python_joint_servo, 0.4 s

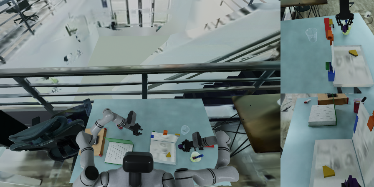R joints 11 65 -89 -59 -72 -99 78, 257 -332 146, 5 65 -76, 99 -12 -3, 22. L joints -60 -91 95 83 92 91 -138, 337 -13 247, -3 -63 -78, -99 10 -5, 29. Camera -72 -48 1233, 62 4 -78, 2 -100 -3
right.servo_j([0.196, 1.142, -1.553, -1.036, -1.264, -1.729, 1.357])
right.gripper.move(0.022)
left.servo_j([-1.042, -1.583, 1.651, 1.450, 1.613, 1.589, -2.401])
left.gripper.move(0.029)

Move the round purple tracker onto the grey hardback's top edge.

right.servo_j([0.335, 1.137, -1.591, -0.778, -1.300, -1.783, 1.232])
right.gripper.move(0.000)
left.servo_j([-1.162, -1.686, 1.692, 1.304, 1.654, 1.521, -2.397])
left.gripper.move(0.030)
